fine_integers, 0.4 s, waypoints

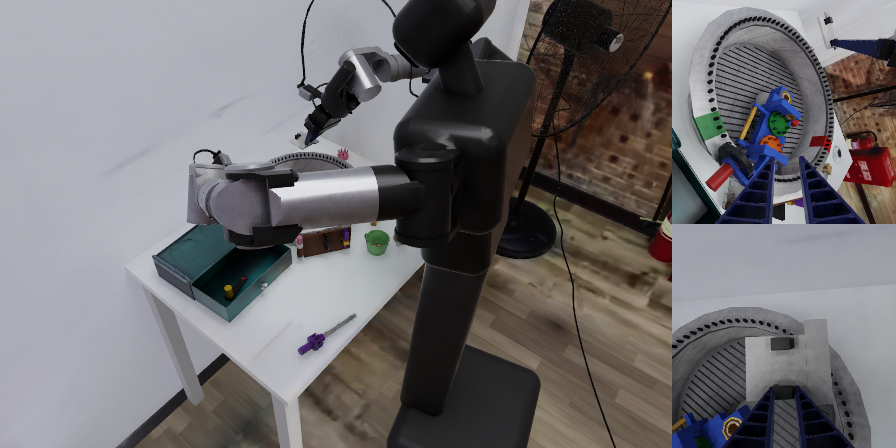R 461 -215 191, 58 1 -81, -20 -97 -15, 18. L 430 45 212, 4 -83 -56, -49 -51 71, 23. Camera -151 858 1044, 31 -65 -70, -90 -44 1
46074,-21516,19063,-28921,3601,-9252,1847,43041,4514,21217,21208,-5337,3431,2278

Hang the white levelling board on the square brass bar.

41833,-6308,19314,-24848,5172,-10341,0,42939,4051,21650,21264,-4175,2877,2145
